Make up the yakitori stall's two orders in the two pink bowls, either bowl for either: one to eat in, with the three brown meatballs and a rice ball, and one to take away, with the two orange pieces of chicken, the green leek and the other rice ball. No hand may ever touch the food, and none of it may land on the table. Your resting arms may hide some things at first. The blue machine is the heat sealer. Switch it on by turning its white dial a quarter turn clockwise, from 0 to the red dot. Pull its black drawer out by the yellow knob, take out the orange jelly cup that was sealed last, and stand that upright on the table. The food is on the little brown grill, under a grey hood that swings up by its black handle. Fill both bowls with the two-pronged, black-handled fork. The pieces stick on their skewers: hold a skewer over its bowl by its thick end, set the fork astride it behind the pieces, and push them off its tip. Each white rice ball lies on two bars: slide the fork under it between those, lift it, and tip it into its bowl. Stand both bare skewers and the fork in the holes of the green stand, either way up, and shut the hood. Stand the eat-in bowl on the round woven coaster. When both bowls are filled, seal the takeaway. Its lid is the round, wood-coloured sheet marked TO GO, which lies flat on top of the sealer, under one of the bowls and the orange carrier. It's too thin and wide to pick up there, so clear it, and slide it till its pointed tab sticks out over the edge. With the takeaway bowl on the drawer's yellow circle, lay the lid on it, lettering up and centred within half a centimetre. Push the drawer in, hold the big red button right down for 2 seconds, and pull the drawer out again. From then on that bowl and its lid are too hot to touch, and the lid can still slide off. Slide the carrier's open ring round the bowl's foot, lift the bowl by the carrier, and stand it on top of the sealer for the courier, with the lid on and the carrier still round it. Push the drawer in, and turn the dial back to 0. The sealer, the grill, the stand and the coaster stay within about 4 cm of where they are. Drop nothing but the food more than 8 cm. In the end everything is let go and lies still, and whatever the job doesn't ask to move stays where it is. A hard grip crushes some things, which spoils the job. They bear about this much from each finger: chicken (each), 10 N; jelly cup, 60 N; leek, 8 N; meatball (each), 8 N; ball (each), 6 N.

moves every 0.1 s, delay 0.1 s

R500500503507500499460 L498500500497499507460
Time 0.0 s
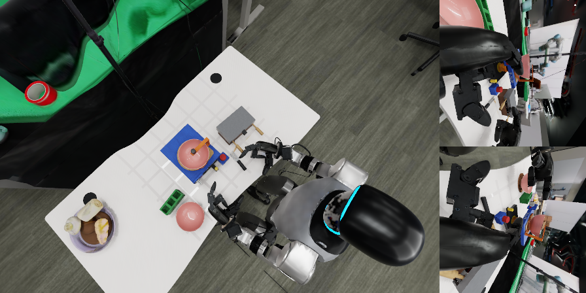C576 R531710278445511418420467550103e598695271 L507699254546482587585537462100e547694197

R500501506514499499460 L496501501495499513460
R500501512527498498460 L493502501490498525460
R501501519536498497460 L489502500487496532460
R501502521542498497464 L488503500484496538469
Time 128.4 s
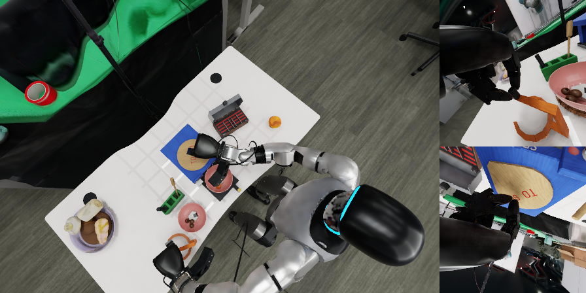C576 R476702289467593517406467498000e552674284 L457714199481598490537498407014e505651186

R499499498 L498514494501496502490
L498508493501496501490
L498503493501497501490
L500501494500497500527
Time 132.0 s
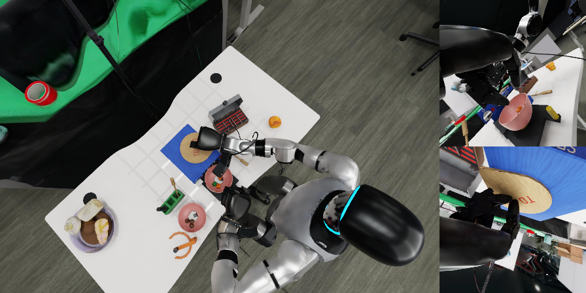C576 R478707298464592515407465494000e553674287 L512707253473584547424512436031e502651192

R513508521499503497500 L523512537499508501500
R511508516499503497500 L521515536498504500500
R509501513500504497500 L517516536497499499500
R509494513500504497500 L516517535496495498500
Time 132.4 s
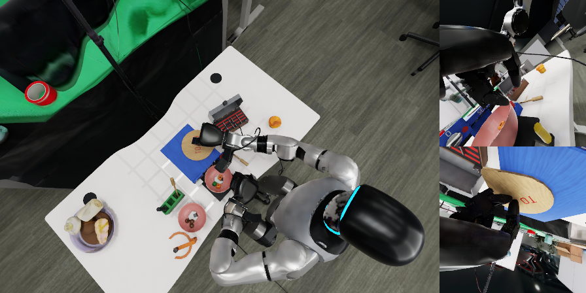C576 R480707301464592514407465494000e555674289 L520714267476586546419508442031e501661205

R508495512500503497500 L515520534495491497500
R505496509 L515521533494489497500
R505500508 L515522531493486497500
R504500509 L516522530493484497500
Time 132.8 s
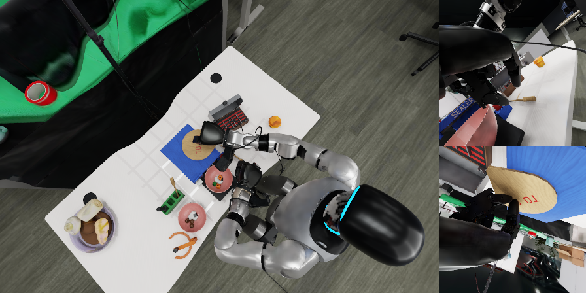C576 R481706302467593515406467494000e556674291 L526724277474591534427505432031e505670216

R504500510 L514519525494485498500
R505501510501503499500 L511514520495487499500
R503501506 L507505512498492499500
R502500504 L506498508501497499500
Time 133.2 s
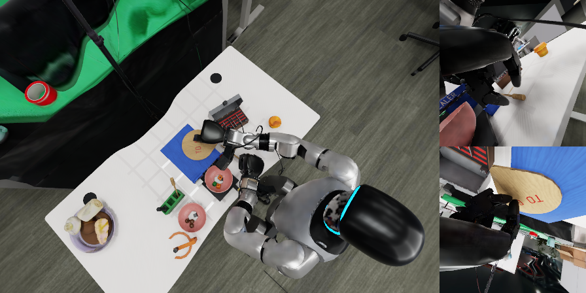C576 R481705304467593516406467496000e557674291 L529731283471593521439499420031e511677223

R501501503 L506494506
L507493506502501498500
L508493506502502498500
L509493505502502498500
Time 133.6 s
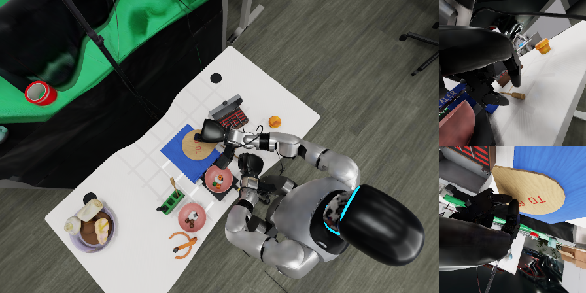C576 R482706304468593516405468496000e557674291 L528732283470593520441498419031e512677223

L509494505503502499500e502503499
L506495504
L503497502
L502499500
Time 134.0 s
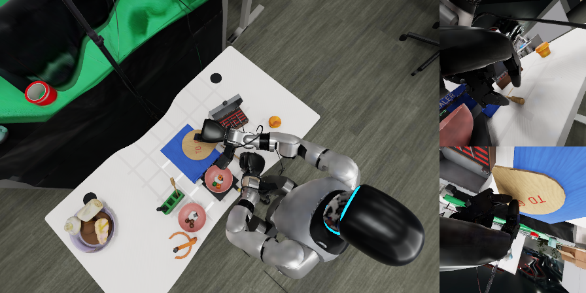C576 R482706305468593516405468496000e557674291 L530730284471593522440501420031e512678223

hold
hold
hold
L497507501
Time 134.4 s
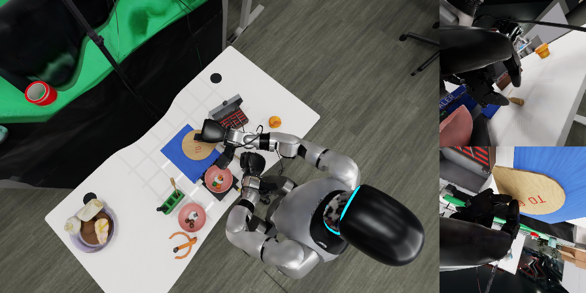C576 R482706305468593516405468496000e557674291 L530730284471593523440501420031e512678223

L495513503
L492517504
L491518504
L492516503
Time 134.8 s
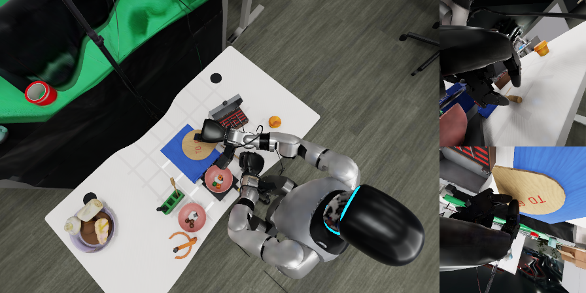C576 R482706305468593516405468496000e557674291 L529734286471593523439501421031e515680225

L493515502
L494510500499499500470
L496505499499499500470
L498502499499499500481
